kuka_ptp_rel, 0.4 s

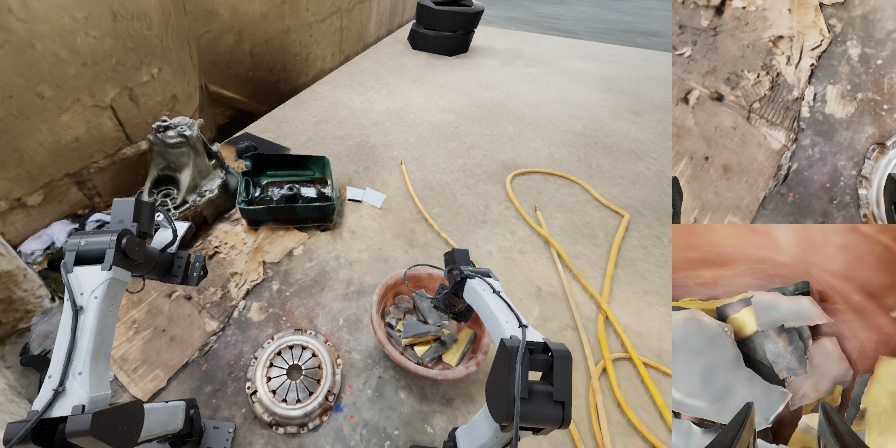R joints 1 97 72 -54 9 32, 347 -327 98, 19 -15 -97, -53 -85 3, 32. L joints 12 76 97 -84 6 12, 270 351 304, 45 -1 -89, -2 -100 -1, 98. Camera -83 -19 882, 68 4 -73, 10 -99 3

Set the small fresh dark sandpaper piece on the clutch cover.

R: PTP_REL {A1 -0.31, A2 0.21, A3 -2.10, A4 2.83, A5 -0.04, A6 -0.30}
R: GRIP(33.0)
